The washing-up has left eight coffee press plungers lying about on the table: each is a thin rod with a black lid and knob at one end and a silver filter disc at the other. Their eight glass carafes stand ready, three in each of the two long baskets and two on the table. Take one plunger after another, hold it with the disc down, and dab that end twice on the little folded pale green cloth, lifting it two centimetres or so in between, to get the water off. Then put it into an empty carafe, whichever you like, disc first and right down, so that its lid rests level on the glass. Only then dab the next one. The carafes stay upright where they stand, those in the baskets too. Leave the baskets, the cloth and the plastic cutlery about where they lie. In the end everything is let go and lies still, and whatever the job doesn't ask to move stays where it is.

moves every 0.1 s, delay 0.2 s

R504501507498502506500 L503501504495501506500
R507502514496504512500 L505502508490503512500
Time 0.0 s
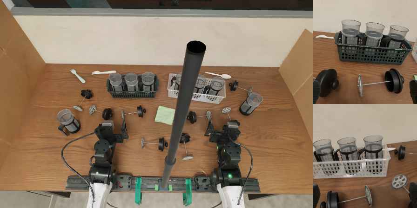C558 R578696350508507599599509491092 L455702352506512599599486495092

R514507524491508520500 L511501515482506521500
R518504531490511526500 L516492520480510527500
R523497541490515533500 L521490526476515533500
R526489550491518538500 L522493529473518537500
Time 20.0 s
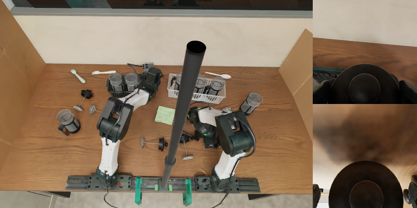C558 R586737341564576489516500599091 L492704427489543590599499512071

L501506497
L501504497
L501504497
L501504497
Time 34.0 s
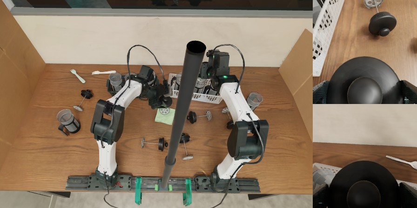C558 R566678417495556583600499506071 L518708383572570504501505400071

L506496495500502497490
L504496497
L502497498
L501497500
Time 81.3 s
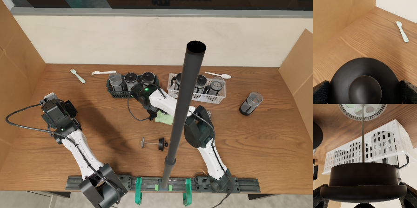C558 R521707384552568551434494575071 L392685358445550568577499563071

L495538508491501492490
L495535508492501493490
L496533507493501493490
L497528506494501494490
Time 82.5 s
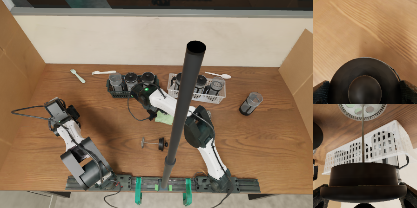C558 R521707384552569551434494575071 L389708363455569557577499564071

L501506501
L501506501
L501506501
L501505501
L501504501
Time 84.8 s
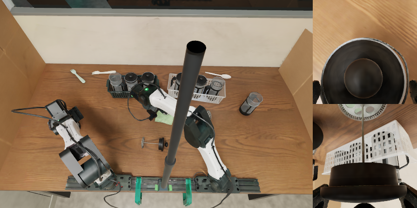C558 R521707384552569551434494575071 L391713360460576551577499563091

R497534494490501499490 L468430501511492511500
R497523494492501500490 L465449502509492509500
R498514496495501501490 L470464502507493506500
R499496500501500501490 L481475501505495505500
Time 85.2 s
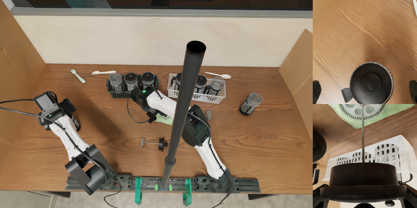C558 R520715383554570547434501575071 L388692359454571554576499566091

R502480503506500502490 L488478501505497505500
R502469503507500504490 L493478501505498505500
R503459502509500507490 L493477501505498505500
R501474502507500504490 L493477501505498505500
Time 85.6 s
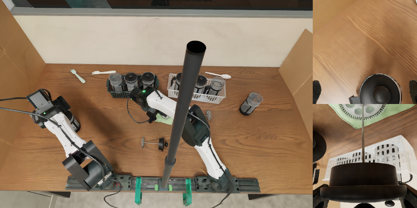C558 R520715383554570547434501575071 L383689359451570553573499569091

R502492501503500500490 L493478501505498505500
R500516498496501498490 L494482500504498504500
R499531495492501498490 L496486500504498503500
R498527496493501499490 L498489500503499503500
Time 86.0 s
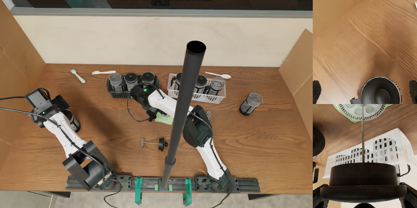C558 R520711383552570548434498575071 L382687360450568553572499569091

R499514496495501500490 L499492500502499502500
R501497499500500501490 L500495499
R502482503506500501490 L500497500
R502469502507500504490
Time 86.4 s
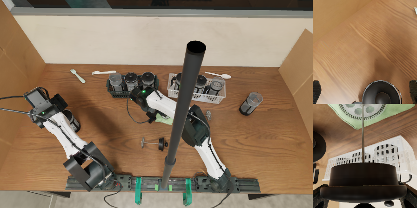C558 R520715383554570547433501575071 L381684360448566554572499570091

R503457501509500507490
R511436502510501508490
R520420501510501508490
R542422504509504507490
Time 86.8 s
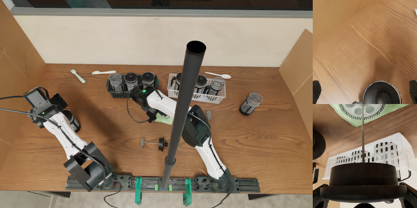C558 R520711383553570548433499575071 L381684360448566554571499570091

R561430508509507507490
R579444508507510505490
R586458504505511502490
R584464504505512501490
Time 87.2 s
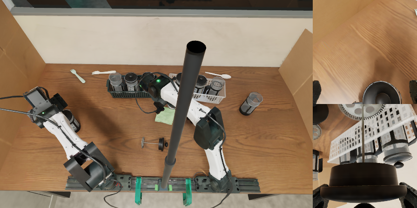C558 R530693384550570550437490577071 L381684360447566554571499570091

R582464504506513502490
R582463504507514502490
R583464502507514501490
R583469501506514500490
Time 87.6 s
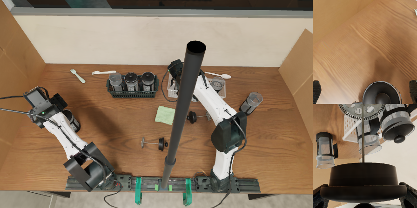C558 R558682387557569545451485586071 L381684360447566554571499570091

R582472502505514499490
R582476502503515499490
R580475504504515498490
R570487507504513498490
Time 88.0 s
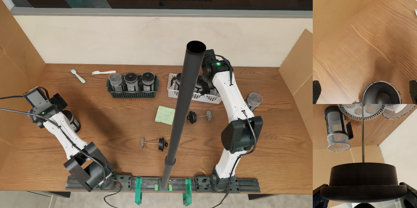C558 R588676389565567536469481593071 L381684360447566554571499570091

R560504509501512499490
R540515508498508500490
R525518508498505500490
R511508505
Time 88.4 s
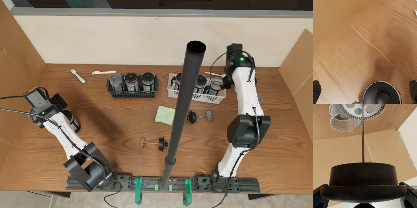C558 R615674390572565523488480597071 L381684360447566554571499570091

R504501502
hold
hold
hold
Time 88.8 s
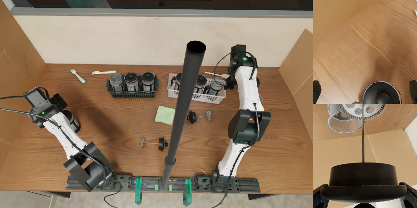C558 R620677391573565519491482598071 L381684360447566554571499570091

hold
hold
hold
hold
hold
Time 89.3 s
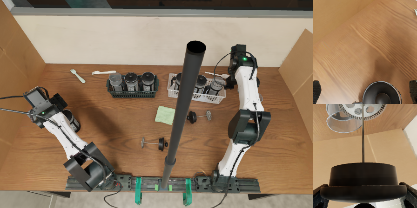C558 R620677392573565520490481598071 L381684360447566554571499570091

R508499496501502500490 L509503498497503500500
R516499493501504500490 L518505496494505500500
R527498487502508500490 L540512492488512498500
R534497483503510499490 L559520491482519497500
R532498483504509499490 L572526490479525497500
R528497484503508499490 L576531488477528497500
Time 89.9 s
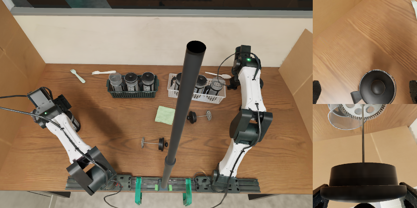C558 R624678390574565517494481598071 L386683358450568553574501568091

R520494488503506499490 L576534486476531498500
R516493493504505499490 L575534486475534499500
R511494495503503499490 L575534485475538501500
R508496496502502499490 L575534485475541502500
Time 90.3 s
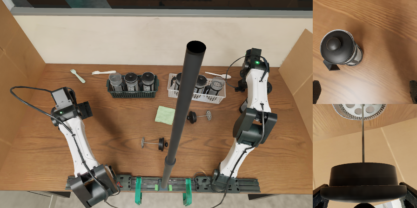C558 R635681386575565511504480598071 L411688354468581549590510542091

R504497496 L575534483475544505500
R501496497 L574533482476546507500
R501495497 L573535482475548509500
R501494497 L571536481475550511500
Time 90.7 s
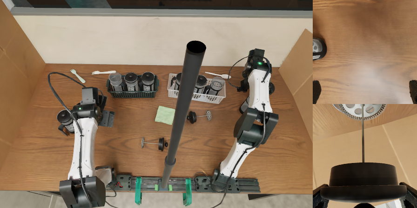C558 R637681385576565510506478597071 L441695350489592538598517487091

R501494497 L571534481476550514500
R501494497 L570529482479550515500
R500494498 L570525485482548516500
R500494498 L569524486483546517500
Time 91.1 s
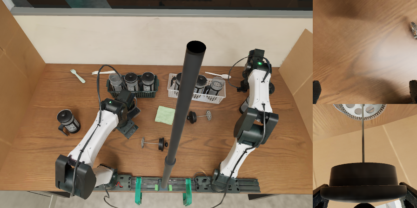C558 R638681385576565510506478597071 L468705344494598518572517433091

R500494498 L569525485484543519500
R500495498 L569525485485541520500
R500498499 L563524486487535518500
L557522488489530517500
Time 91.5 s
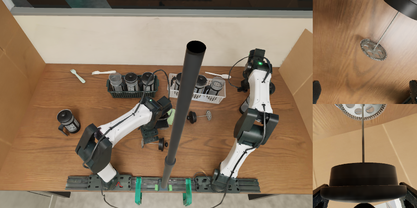C558 R638680385576564510506477597071 L494711340483598507526511404091

L539518491492521513500
L527515493494514510500
L510510494496508508500
L502509496497504506500
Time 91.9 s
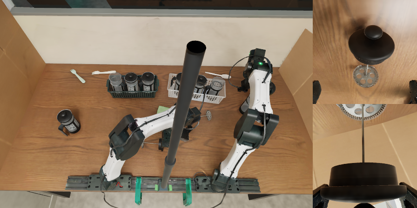C558 R638680384576564510506477597071 L513717336471596505495503400091

L497508495497503505500
L496509496497502505500
L496509496497502505500
L496508495497502505500
